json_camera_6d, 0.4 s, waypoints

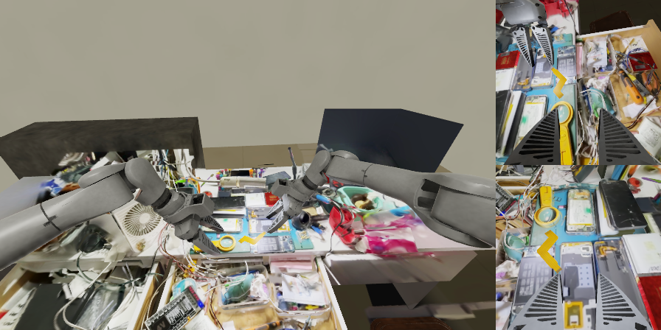R 89 234 807, -50 71 50, 3 -56 83, 63. L -97 245 647, 49 65 58, 0 66 -75, 70. Base. Camera 666, -1 -84 -54
{"right": {"position": [0.089, 0.234, 0.807], "rotation": [-0.868, -0.427, -0.255, 0.033, -0.560, 0.828], "gripper": 0.063}, "left": {"position": [-0.097, 0.245, 0.647], "rotation": [0.870, -0.367, -0.328, -0.002, 0.663, -0.749], "gripper": 0.070}, "base": [0.000, 0.000, 0.000]}

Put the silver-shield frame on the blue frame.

{"right": {"position": [0.091, 0.220, 0.802], "rotation": [-0.870, -0.422, -0.254, 0.031, -0.563, 0.826], "gripper": 0.056}, "left": {"position": [-0.097, 0.245, 0.647], "rotation": [0.871, -0.368, -0.327, -0.002, 0.662, -0.749], "gripper": 0.070}, "base": [0.000, 0.000, 0.001]}
